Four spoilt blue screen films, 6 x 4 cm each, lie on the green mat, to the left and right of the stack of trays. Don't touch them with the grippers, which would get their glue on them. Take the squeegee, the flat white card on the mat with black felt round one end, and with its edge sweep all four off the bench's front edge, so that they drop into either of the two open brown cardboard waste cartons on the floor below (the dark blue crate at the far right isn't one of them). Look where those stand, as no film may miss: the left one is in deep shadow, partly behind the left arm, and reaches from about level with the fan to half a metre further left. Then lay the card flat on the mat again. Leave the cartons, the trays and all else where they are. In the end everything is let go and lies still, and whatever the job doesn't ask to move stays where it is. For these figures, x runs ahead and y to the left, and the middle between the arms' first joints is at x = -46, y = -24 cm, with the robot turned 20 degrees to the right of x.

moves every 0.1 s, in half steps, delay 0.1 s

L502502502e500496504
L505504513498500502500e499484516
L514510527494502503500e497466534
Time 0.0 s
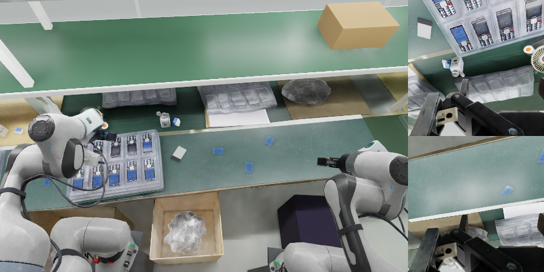C559 R628711349504588547400500508088e602670202 L406709370504588548401498512088e408668220

L524520546489504505500e494442560
L536528570487506507500e492420590
L550536591483508506500e491400622
L566548609479510508500e492390652
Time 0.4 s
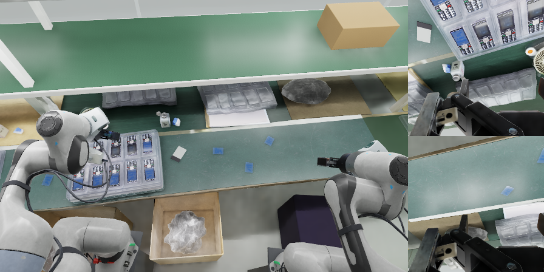C559 R628711349504588547400500508088e602670202 L408713373503590545401496514088e408663225

L581564620477510508500e499386681
L597584629475512510500e507392706
L608604631473514510500e518406723
L621624628473516510500e526426735
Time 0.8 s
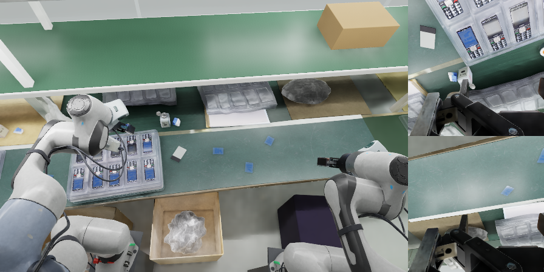C559 R628711349504588547400500508088e602670202 L419723386501594535402494520088e408650245

L632642619473518510500e538448741
L641658605473520508500e548474739
L644672590475520508500e557498734
L646678574475518506500e562520721
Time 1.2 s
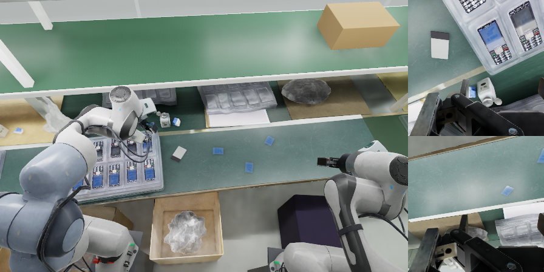C559 R628711349504588547400500508088e602670202 L436741398500597523405494529088e411642273

L642682555478518504500e565538705
L633678538480516504500e567552683
L620668523482514502500e564562661
L605650512484512503500e560564634
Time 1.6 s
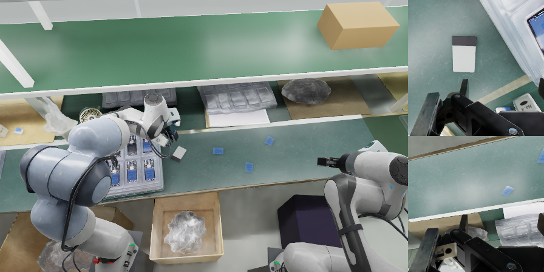C559 R628711349504588547400500508088e602670202 L459773404500600508408497540088e421646304

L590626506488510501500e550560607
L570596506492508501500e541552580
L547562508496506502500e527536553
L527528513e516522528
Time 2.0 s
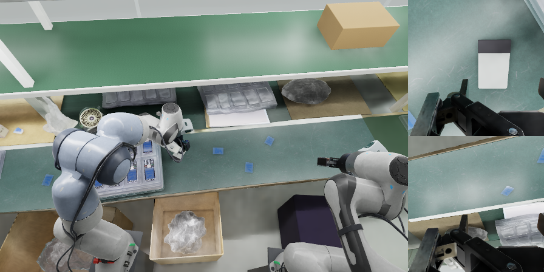C559 R628711349504588547400500508088e602670202 L472793402501600499411501545088e428654320

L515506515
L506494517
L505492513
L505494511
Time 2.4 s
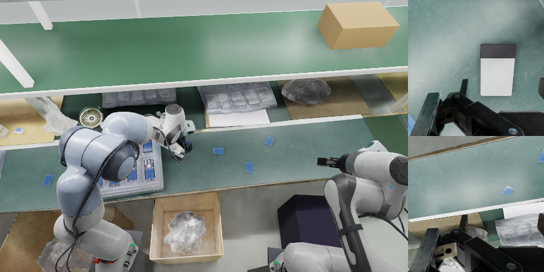C559 R628711349504588547400500508088e602670202 L474796403501600498411501546088e430656323

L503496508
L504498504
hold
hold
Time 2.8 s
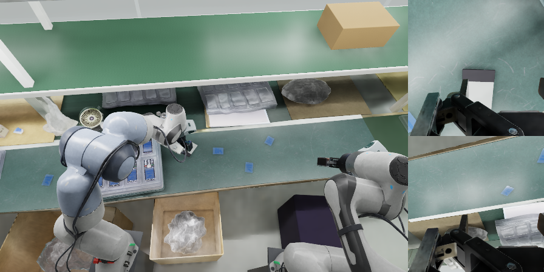C559 R628711349504588547400500508088e602670202 L474795404500600500411500546088e430656323

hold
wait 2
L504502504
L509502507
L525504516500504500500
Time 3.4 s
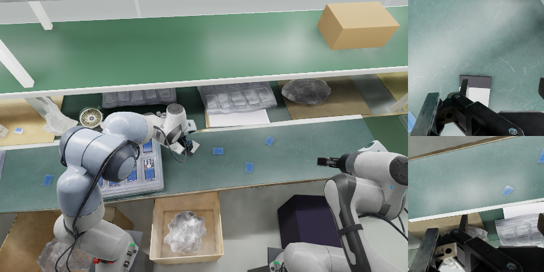C559 R628711349504588547400500508088e602670202 L475795404500600500411500546088e430656323

L538506524
L550508529498508500500
L552508529498508502500
L548508528498508502500
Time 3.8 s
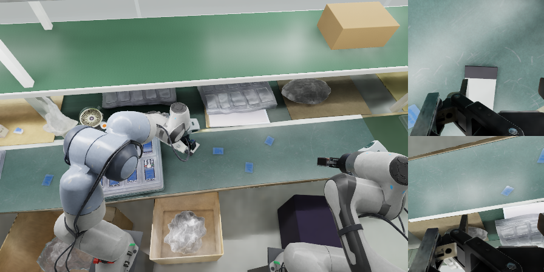C559 R628711349504588547400500508088e602670202 L479795406500600501412500548088e432658325

L534508519
L527506517
L521504514496504500500
L519502512
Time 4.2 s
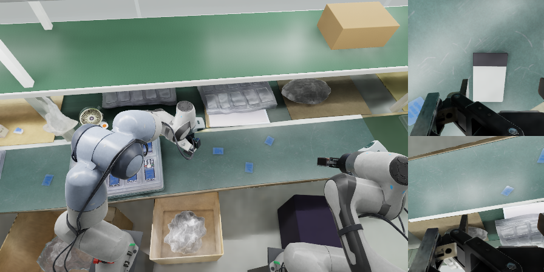C559 R628711349504588547400500508088e602670202 L485796410500600501414499551088e434661328

L519502512
L521502510498504500500
L518502506
L518502506
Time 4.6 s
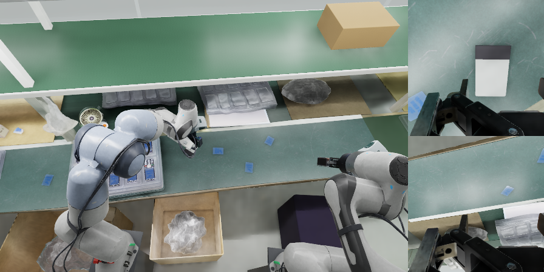C559 R628711349504588547400500508088e602670202 L488796412500600501414500551088e435662329

L516502505496504502500
L512500505
L510500503
L506502501
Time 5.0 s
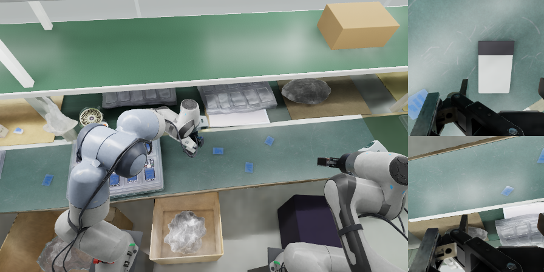C559 R628711349504588547400500508088e602670202 L489796413500600501415500552088e436663330

L504502498
hold
hold
hold
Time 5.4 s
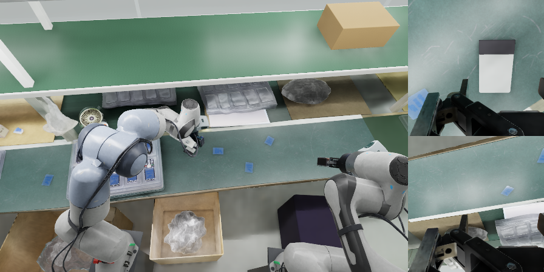C559 R628711349504588547400500508088e602670202 L490796413500600500415500552088e437664331

hold
hold
hold
hold
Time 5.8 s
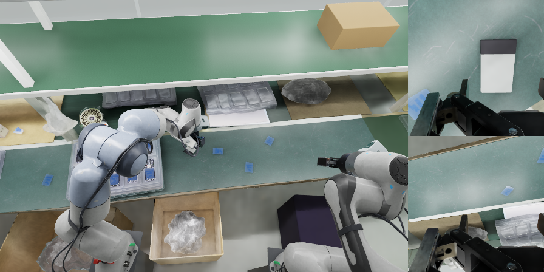C559 R628711349504588547400500508088e602670202 L490796413499600500415500553088e437664331

hold
L498504502
L500510504
L502520504500502498491
L503528506500502498491
L505536509502502498491
L507540513
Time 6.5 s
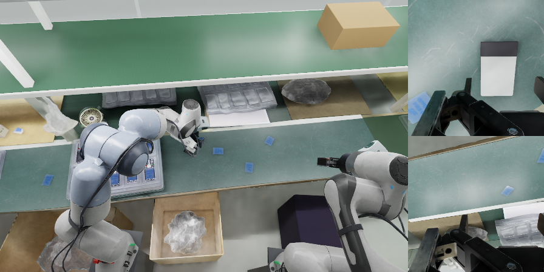C559 R628711349504588547400500508088e602670202 L490799412499600498415500553079e437665332

L507540513502502498490
L507540513502502498490
L507534513504502498490
L505528513
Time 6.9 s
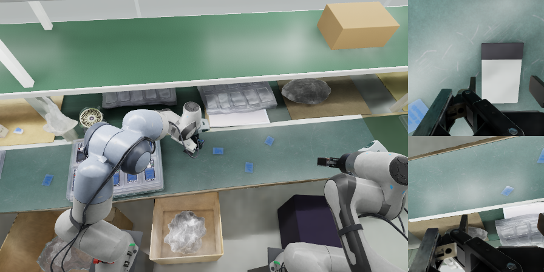C559 R628711349504588547400500508088e602670202 L490804413499600498415500553069e438669335

L505518511
L503514508
L503512508
L501512508
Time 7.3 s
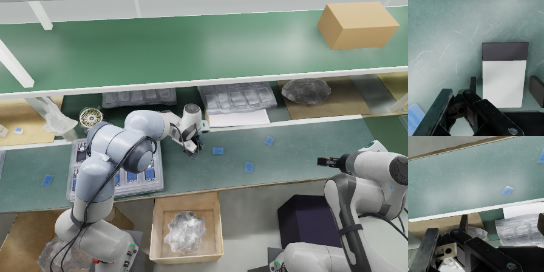C559 R628711349504588547400500508088e602670202 L491808413499600498416500554069e439671336

L501512508
L501514508
L501512508
L501512510
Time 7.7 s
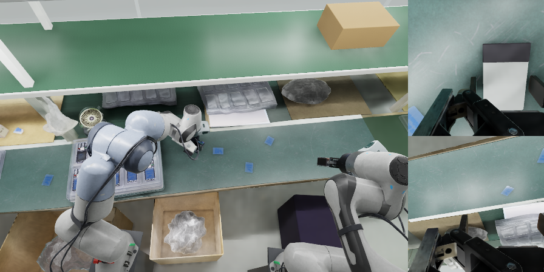C559 R628711349504588547400500508088e602670202 L491809413499600498416500554069e439671337

L501514510
L501514508
L501512508
L501512508
L501512508
L501512508
L499512506
L498512504
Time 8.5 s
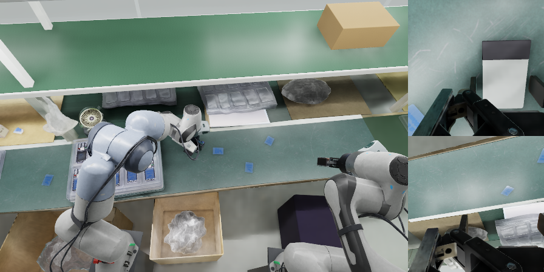C559 R628711349504588547400500508088e602670202 L491809414500600499416500554069e439671337

L498512502
L498512500
L498512498
L498512498
L498512498
L498512498
L498512498
L498512498
L498504498
L498494498
L498494498
L498494498
L498494498500498500460
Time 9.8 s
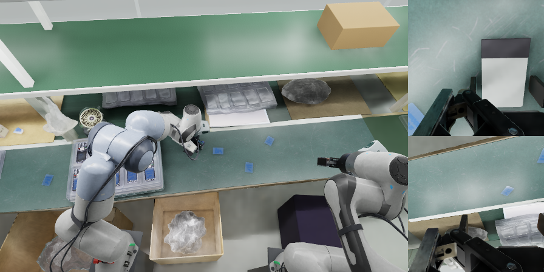C559 R628711349504588547400500508088e602670202 L491809414500600500416500554069e439672337

L498494498500498500460
L498494498500498500460
L497500494500500500460
L495500493498498500460
